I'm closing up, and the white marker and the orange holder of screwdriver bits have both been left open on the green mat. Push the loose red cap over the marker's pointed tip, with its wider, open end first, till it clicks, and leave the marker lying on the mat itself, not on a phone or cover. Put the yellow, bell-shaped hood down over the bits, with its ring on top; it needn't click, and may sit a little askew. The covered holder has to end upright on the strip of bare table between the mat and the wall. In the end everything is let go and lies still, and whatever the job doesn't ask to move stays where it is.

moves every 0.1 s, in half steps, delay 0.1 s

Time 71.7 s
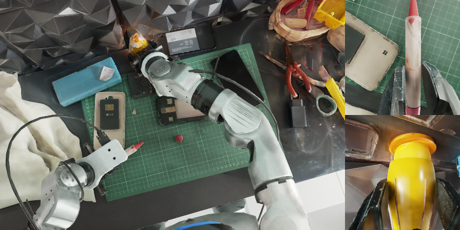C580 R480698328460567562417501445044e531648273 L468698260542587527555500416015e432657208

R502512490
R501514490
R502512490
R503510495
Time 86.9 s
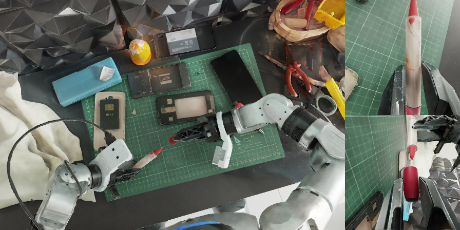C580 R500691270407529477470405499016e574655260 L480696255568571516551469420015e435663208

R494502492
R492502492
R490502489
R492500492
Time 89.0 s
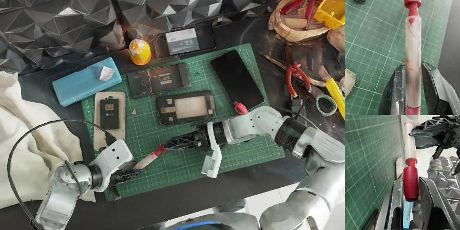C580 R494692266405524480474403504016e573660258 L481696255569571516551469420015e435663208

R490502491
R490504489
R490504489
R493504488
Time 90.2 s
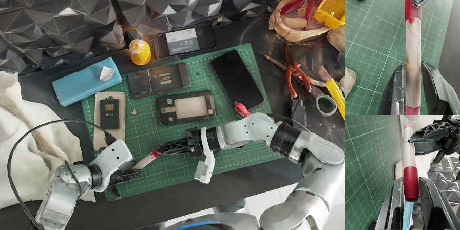C580 R491693264405524481475403504016e572662257 L480696255569571516551469420015e435663208

R498502491
R498502491
R498502493
R500500494
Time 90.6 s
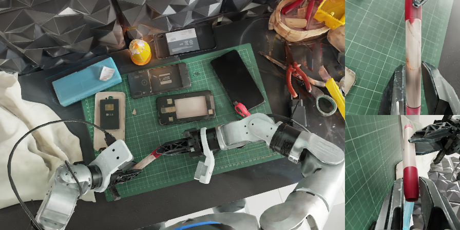C580 R491693263405525481474403503016e572662257 L480696255568571516551468420015e435663208

R500500494
R499500496 L501496502
R499500496 L501496502
R499500496
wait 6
R502498500
R503498503
R501498502500500500521
R501498502500500500521
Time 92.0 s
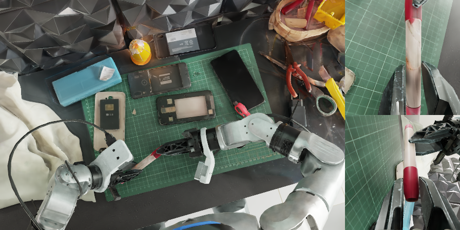C580 R491693263405524480474403503020e572662257 L481696255569571516551469420015e435663208

R501498504500502498515
R502500515 L489512493493496502490
R502498515 L489510493493496502490
R502498515 L491508496
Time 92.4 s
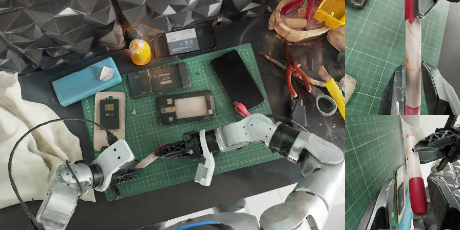C580 R491693262406525479474404503035e572662257 L482695255570570516550469419015e435663208

R501498513 L494504499
R521494516 L496504499
R542490521
R551488519
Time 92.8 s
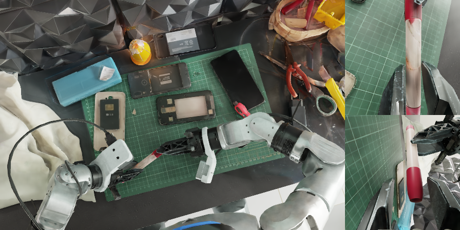C580 R495693265405526481473404503035e573661257 L481696255569570516550468420015e435663208

R544490513
R537492509
R523496506
R519498505502498500500
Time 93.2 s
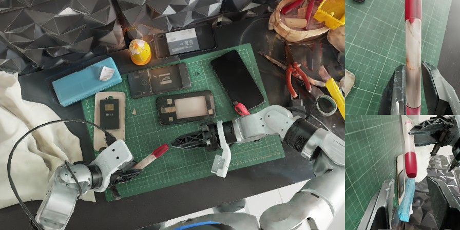C580 R501691267405525481474404504035e576657257 L481696255569570516550468420015e435663208

R519500505
R521500507
R519500507
R517500504
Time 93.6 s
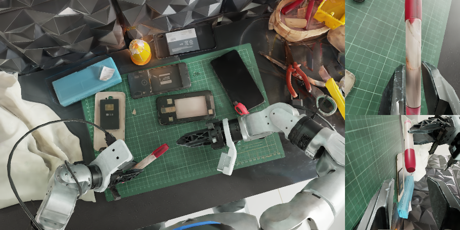C580 R504690268405524480475403503035e577656256 L481696255570570516550468420015e435663208

R517500506
R517500506
R516502504
R510502502
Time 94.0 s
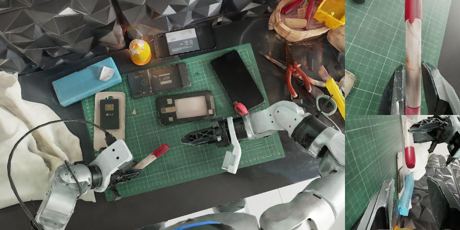C580 R506690269405524480475403503035e578655256 L481696255570570516550468420015e435663208

R506502501
R504504501
R504504501
R504504501
R502502500
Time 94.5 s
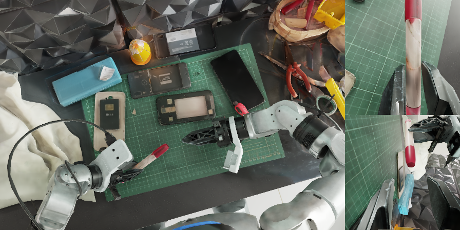C580 R506690269405525480474403503035e578655256 L481696255570570516550468420015e435662208

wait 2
L499496504508512508490
L499494506514522516490
L498492508521530524490
L499494506521532524490
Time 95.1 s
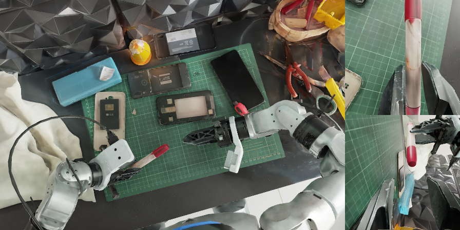C580 R507690269405525480474403503035e578655256 L480695256565575514544478413015e434660210

L499500506519532523490
L499504506519532523490
L499516504515528522490
L498526500512522519490
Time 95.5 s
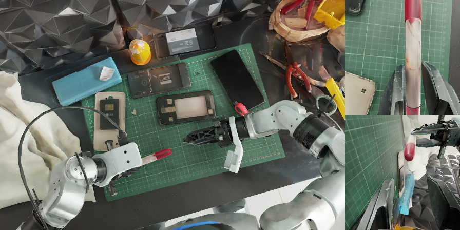C580 R507690269405525480474403503035e578655256 L480695257556582511529493405015e433658214

L498534500508518518490
L500528502507514514490
L499524504506508508490
L500524502503504503490
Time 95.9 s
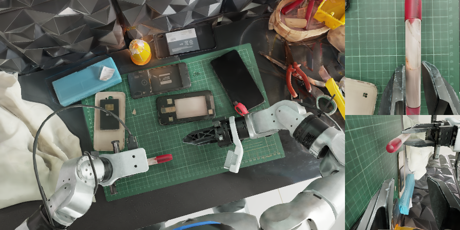C580 R507690269405525480474403503035e578655256 L479701257550586509521498402015e433658215

L501520504
L502516507
L503510505
L503506503
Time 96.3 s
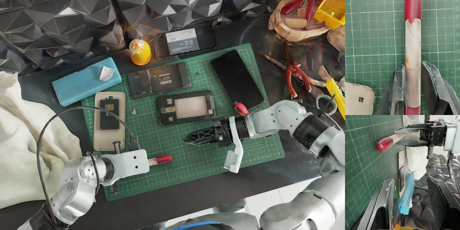C580 R507690269405525480474403503035e578655256 L479704257549587509520499402015e433659215

L503502503
L503500505
L503500505502500499517
L503500505502500499517
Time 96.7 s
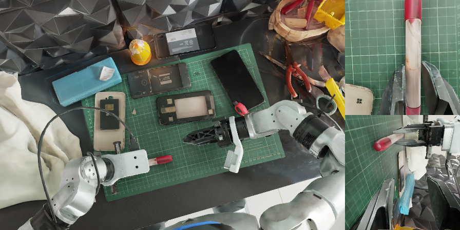C580 R507690269405525480474403503035e578655256 L479704257549586509520499402017e433659215

L501498502502500500513
hold
hold
hold
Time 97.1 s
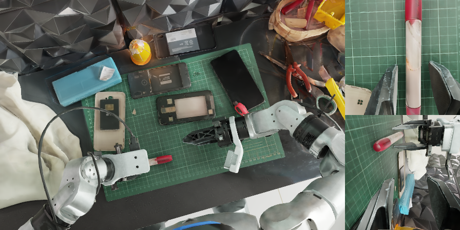C580 R507690269405525480474403503035e578655256 L479705257549586509520499402030e433659214

hold
L496488501501500496500
L492478498502500492500
L489470495502500490500
L489468495501500488500
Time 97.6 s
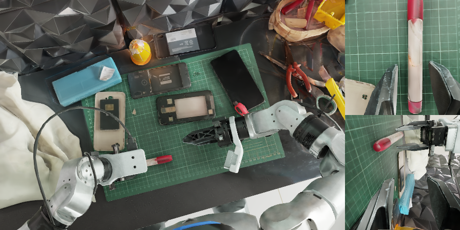C580 R507690269405525480474403503035e578655256 L478702257551585511521500402030e433657213

L492470498501502490500
L492470498501502490500
L488470497501500490500
L487468495501500488500
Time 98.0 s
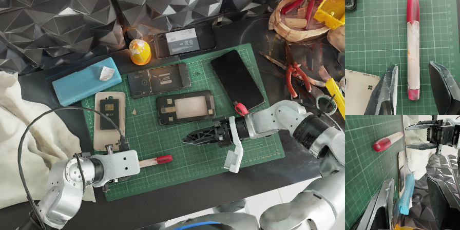C580 R507690269405525480474403503035e578655256 L476697257556582512520500402030e432654210

L486466497501500488500
L490472498501500490500
L494482500501498494500
L498492500
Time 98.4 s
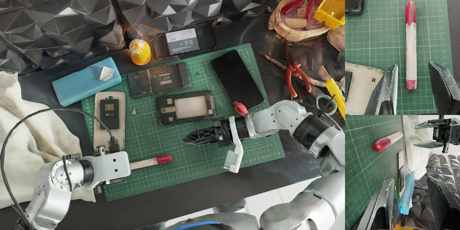C580 R507690269405525480474403503035e578655256 L474693256560579513520500402030e431652207

hold
hold
hold
hold
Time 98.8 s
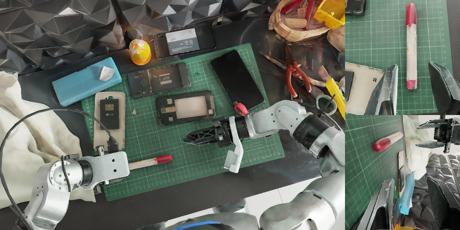C580 R507690269405525480474403503035e578655256 L474692256560579513520501402030e431652207

hold
hold
hold
hold
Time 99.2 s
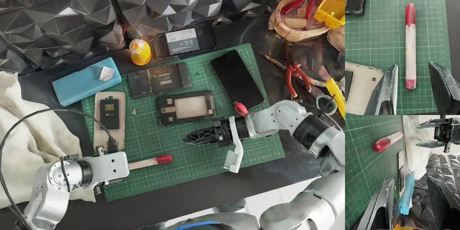C580 R507690269405525480474403503035e578655256 L474692256560579513520500402030e431651207

hold
hold
hold
hold
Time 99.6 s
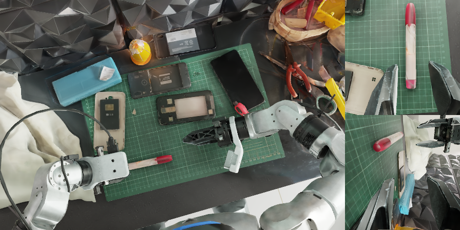C580 R507690269405525480474403503035e578655256 L474692256560579513521500402030e431651207

hold
hold
hold
hold
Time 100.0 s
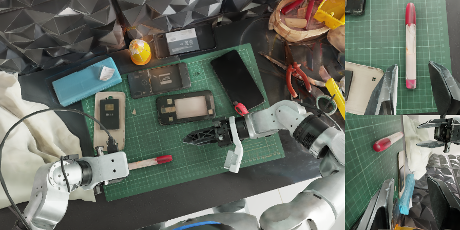C580 R507690269405525480474403503035e578655256 L474692256560579513521500402030e431651207

hold
hold
hold
hold
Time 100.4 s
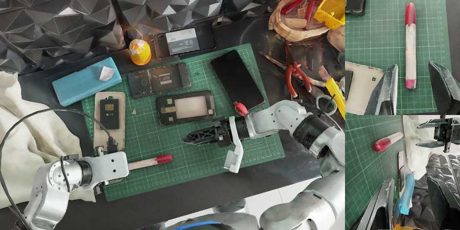C580 R507690269405525480474403503035e578655256 L474692256560579513521500402030e431651207

done
